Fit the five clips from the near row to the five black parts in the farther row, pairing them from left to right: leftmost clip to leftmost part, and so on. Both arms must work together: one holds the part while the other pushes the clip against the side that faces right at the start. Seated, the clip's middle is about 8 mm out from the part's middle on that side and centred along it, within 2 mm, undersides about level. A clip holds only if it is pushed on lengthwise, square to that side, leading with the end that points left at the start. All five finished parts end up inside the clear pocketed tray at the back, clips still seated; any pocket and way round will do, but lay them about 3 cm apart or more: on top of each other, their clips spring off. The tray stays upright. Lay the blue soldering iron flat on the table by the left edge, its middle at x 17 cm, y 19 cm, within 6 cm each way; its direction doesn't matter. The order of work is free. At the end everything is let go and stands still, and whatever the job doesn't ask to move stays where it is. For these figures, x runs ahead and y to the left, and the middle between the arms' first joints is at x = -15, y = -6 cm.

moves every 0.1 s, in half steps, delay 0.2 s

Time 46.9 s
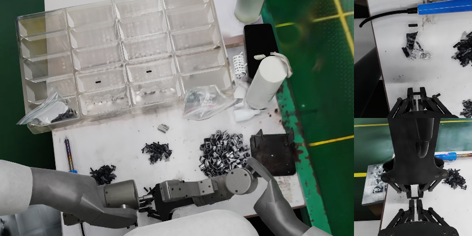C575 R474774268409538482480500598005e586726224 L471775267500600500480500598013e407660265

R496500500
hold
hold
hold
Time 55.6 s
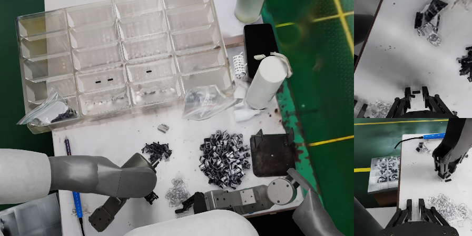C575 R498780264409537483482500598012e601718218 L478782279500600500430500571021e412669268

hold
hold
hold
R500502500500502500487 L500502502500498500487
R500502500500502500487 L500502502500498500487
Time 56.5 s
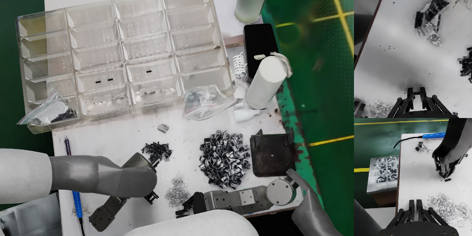C575 R498780264409537484482499598004e600718218 L478782279500600500430500571013e412669268

R500492498 L500492498
R500482500 L500484498
R486478503 L495480492500512500490
R472482506 L491478487500524500490
R447482512500498500496 L482482471500538500490
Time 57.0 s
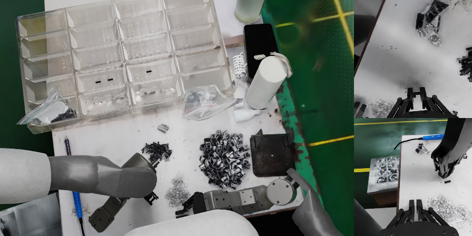C575 R497778264409538484482500598005e600718218 L478780278500600500432500574013e411667268

R427484518 L477488462500548500490
R421482520500496502496 L474490456498550502490
R425486518 L475488458498552502490
R447488514 L481490467498538500490
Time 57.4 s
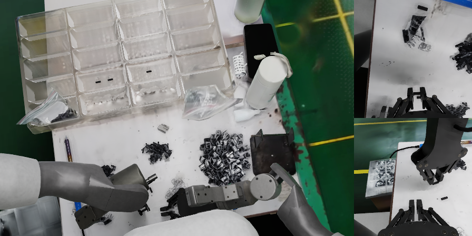C575 R485775267409538482481501598005e594722221 L474777272500600501460499592013e409663266

R467492509 L484494477498524502490
R486498505 L491496491500512502490
R494498502 L498498496
hold
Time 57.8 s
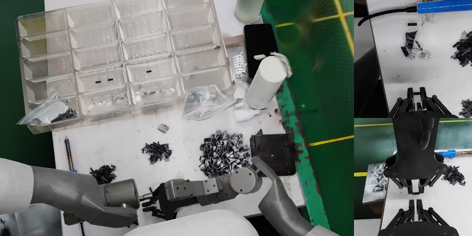C575 R477774269409538481480501598005e589725224 L471775267500600500480500598013e408659266

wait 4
R498498498
R494498498
R492498497
R492498499
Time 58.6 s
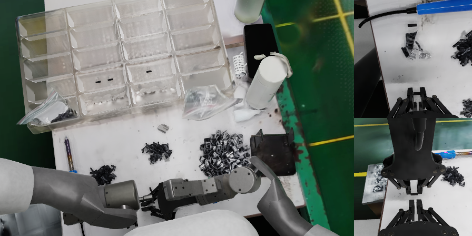C575 R476774268409538482480501598005e588725225 L471775267500600500480500598013e408659266

R492498499
R492498499
R492500499
R492500499
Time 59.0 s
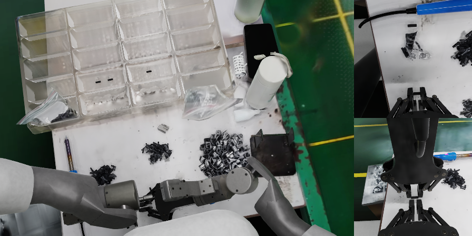C575 R475774268409538482480501598005e587725225 L471775267499600500481499598013e408659266

R494500498
R494500498
R496500498
hold
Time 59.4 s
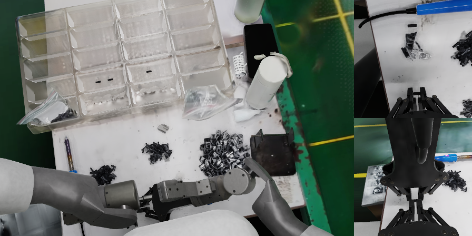C575 R473774268409538482480500598005e587725225 L471775267499600500481499598013e408659266

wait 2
R502500500500500500514
R504500502500500500507
R506500502500500500506
R508500501
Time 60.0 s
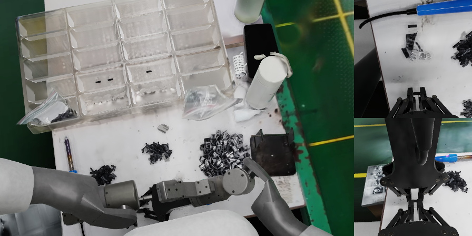C575 R473774268409538482480500598012e587725225 L471775267499600500480500598013e408659266

R514500503
R520500504
R514500503
R508500499
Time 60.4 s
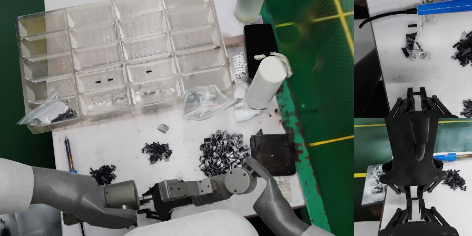C575 R475774269409538482480500598012e587725225 L471775267499600500480500598013e408659266

R504498498
hold
hold
hold
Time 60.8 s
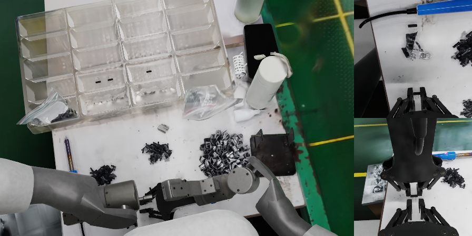C575 R476774269409538482480500598012e588725224 L471775267499600500480500598013e408659266

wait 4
R514502499 L493496517500488500490
R528502496 L489492533500476498490
R548504494 L477486566502458500490
R560504491 L472480584504446500490
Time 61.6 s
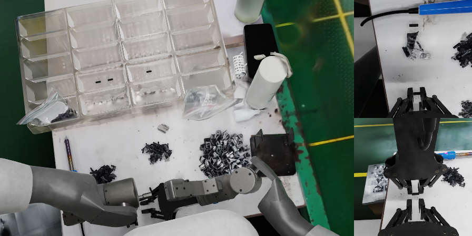C575 R479774268409538482480500598012e591724224 L471775269500600499473501596013e407659265

R565506491 L469476595504442500490
R563504491 L467476593504442500490
R564504493 L467476597506442500490
R565506491 L467478595504442500490
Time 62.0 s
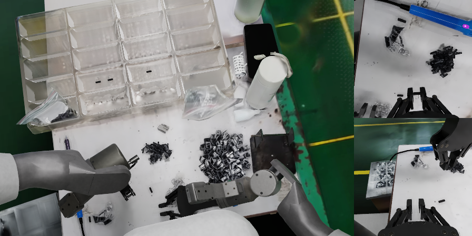C575 R493774266409537482480500598012e599719221 L465770288501600501432500574013e403657262

R554506492 L467478593504442500490e511482509
R540504495500502500500 L469478593504442500490e515482513
R520502498 L467482587504444502490
R506504498 L468484585504446502490
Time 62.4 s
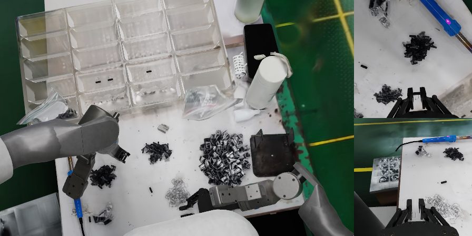C575 R502774265409537482481500598012e604716219 L460766304501600502410500543013e404656262

L467486589502446502490
L463488597502444500490
Re509496507 L467500587504444500490
Re509496507 L472512574502446502490
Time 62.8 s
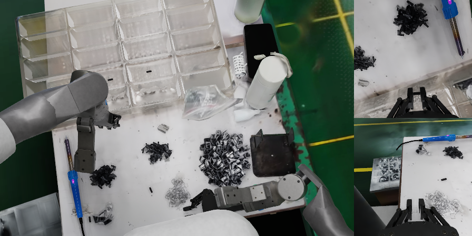C575 R503774265409537482481500598012e605715218 L453763324500600504400500498013e409656267

L481540546500470500490
L488562529502492500490e521550514
L493562509
L498550500
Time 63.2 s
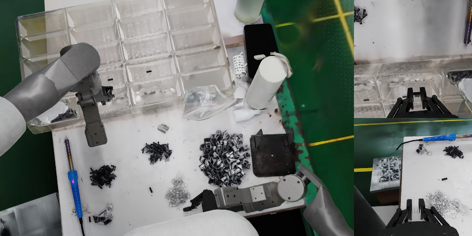C575 R503775265409537482481500598012e606715219 L449771333499600506402500480013e414661270

L498536500
L498528496
L496516496498500502514
L496506498498500502509
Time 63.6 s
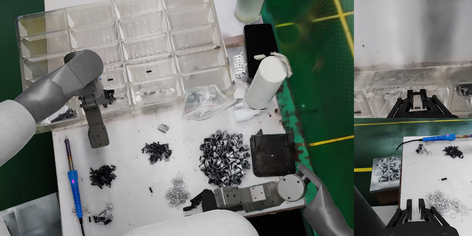C575 R503775265409537482481500598012e606715219 L450777334500600505402501480014e416666271

L496502498498500500505
L496502496
L496502498
L498502498
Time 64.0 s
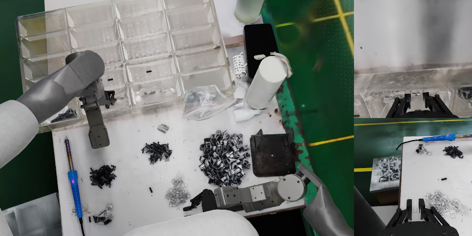C575 R503775265409537482481500598012e606715219 L450778334499600505402500480021e417667271

hold
L498502496
L498502496
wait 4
L498484498
L500466498
L498440500502506502500
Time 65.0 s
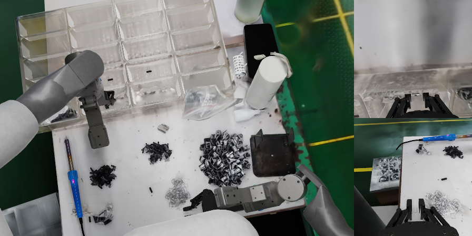C575 R503775265409537482481500598012e606715219 L449777333499600504402500479021e416666271

L502422500502514500500
L507436487500524500500
L512458473500530500500
L525484440500542500500
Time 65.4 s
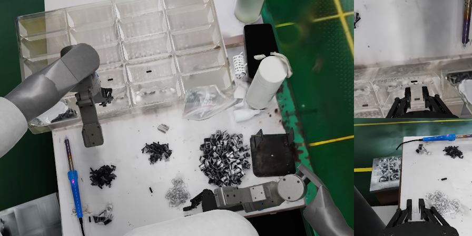C575 R503775265409537482481500598012e606715219 L450764330499600504400500492021e411659268

L532498415498554502500
L543508404496556500500
L549512410498552500500e481508485
L555518413496554500500
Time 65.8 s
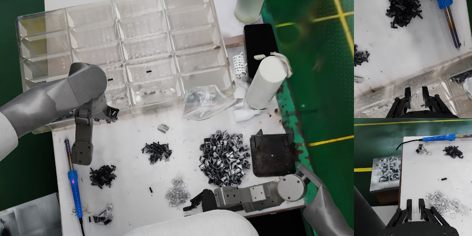C575 R503775265409537482481500598012e606715219 L457764314499600504405498530021e407657265

L566522415496556498500
L568524418498556500500
L572526416496556500500
L564526419496554500500
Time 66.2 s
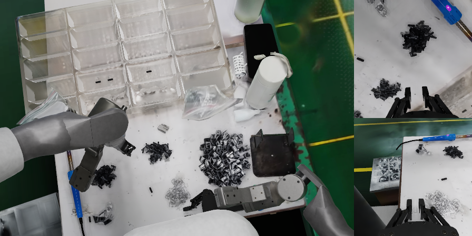C575 R503775265409537482481500598012e606715219 L468768300500600503421498561021e408659266

L554526426496552500500
L537524439496538500500e536496523
L524520452498526500500e532490522
L510516469500522502500
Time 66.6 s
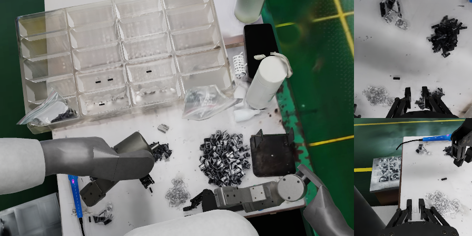C575 R503775265409537482481500598012e606715219 L479774284500600500449500586021e413662270

L510516471500518500500
L505510484500510500500
L503504492
hold
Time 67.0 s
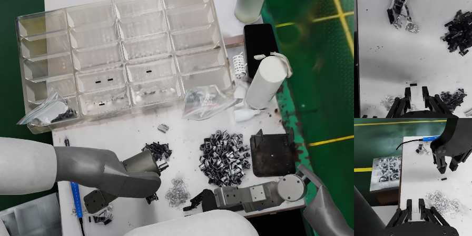C575 R503775265409537482481500598012e606715219 L481776279500600500458500591021e416662272

hold
R502508500 L500510502
R502516500 L500516502
R500512500 L500512502
R500510500500502500500 L500510502
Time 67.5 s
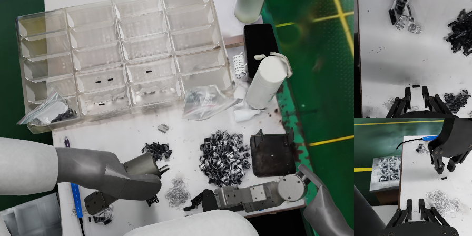C575 R503777265409537482481500598012e605715219 L481778279500600500458500591021e417663272

R500510500 L500512502
R500512498 L500512502
R498512498 L500512502
R498512500 L500512502
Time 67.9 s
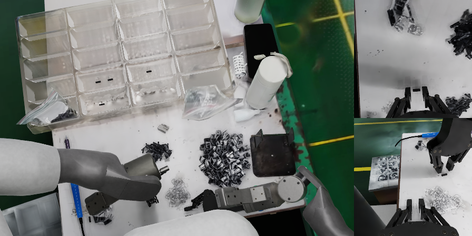C575 R504778265409537483482500598012e605715219 L481780279500600500458500591021e417664272

R498508500 L500508502
R498504498 L502506502
R498502498 L502504502
hold
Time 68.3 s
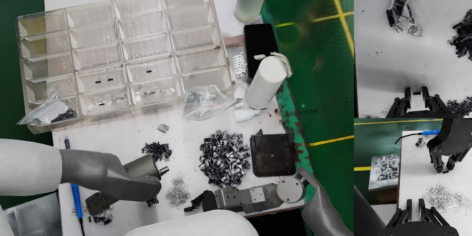C575 R504780265409537483482500598012e604716219 L481782279500600500458500591021e418665272

hold
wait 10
R502502500500500500487 L500500504500500500487
R502500500500500500487 L500500504500500500487
R502500502500502498495 L500500502500500500493
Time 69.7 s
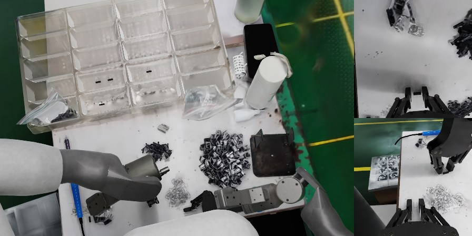C575 R503780265409537483482500598005e604716219 L481782279500600499458500591014e418665272

L500500502500500500495
L500500502500500500495
L498500502502500500495
R502492502 L500494502
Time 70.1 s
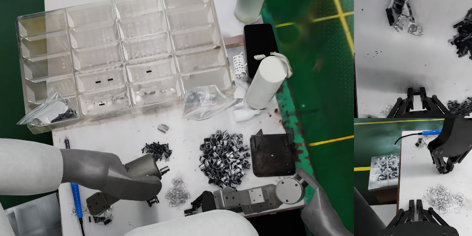C575 R503780265409538484482500598005e604716219 L481782279500600499458501591013e418665272

R500484502 L500490500
R488478503 L496482496
R476476504 L494476494500502500490
R454480506500498504496 L487480487500510500490
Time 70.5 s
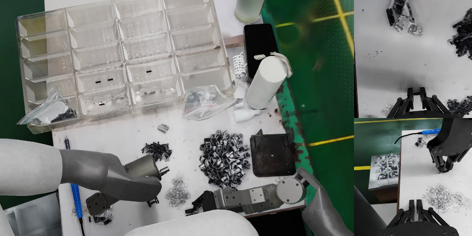C575 R503778265409539484483501598005e603716219 L480780278500600500458500591013e417664272

R435482509 L482486477500514500490
R419482514 L471490464500518502490
R409482515502498502496 L467488458500522502490
R415480515 L469488460498520500490
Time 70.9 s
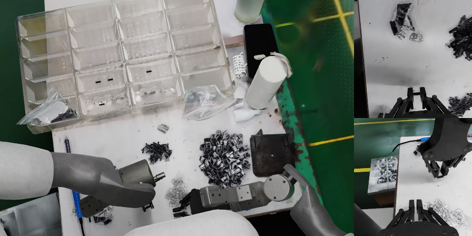C575 R490777266410539483482501598005e597720222 L476777273500600501469499595013e413660270

R429480514500496504496 L473490468498516500490
R453488510 L480494479500510500490
R468490506 L489496487e481506485
R484492503 L496496494e485510489
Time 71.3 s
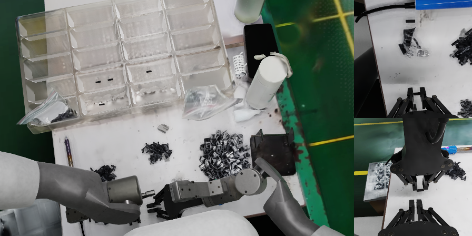C575 R478775268410538481480501598005e591724225 L471776268500600500479500598013e410658267

R492492503 L502498496
R496494502
R496494502
R496496502
